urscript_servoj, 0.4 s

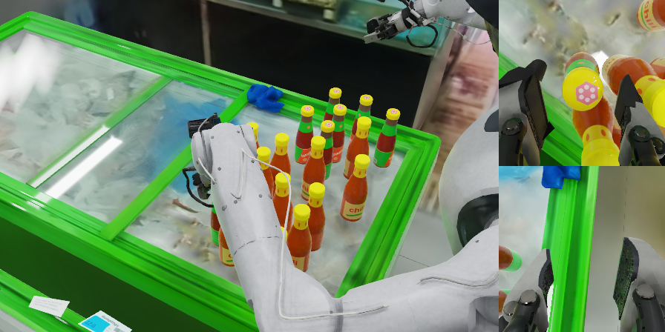R joints -12 17 25 -103 6 -7 39, 448 -532 328, 81 8 -58, 11 -99 0, 48. L joints 7 -53 -25 -85 12 -6 -69, 551 106 244, 35 -40 -85, -75 -66 1, 49. Camera 124 732 998, 36 -64 -68, -87 -49 0
servoj([-0.2066, 0.2956, 0.4305, -1.8057, 0.1109, -0.1279, 0.6750]) # right
rq_move(153) # right
servoj([0.1275, -0.9284, -0.4295, -1.4781, 0.2163, -0.0967, -1.2122]) # left
rq_move(152) # left

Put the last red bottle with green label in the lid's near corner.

rq_move(152) # right
servoj([0.1285, -0.9141, -0.3818, -1.4841, 0.2165, -0.0952, -1.1620]) # left
rq_move(214) # left
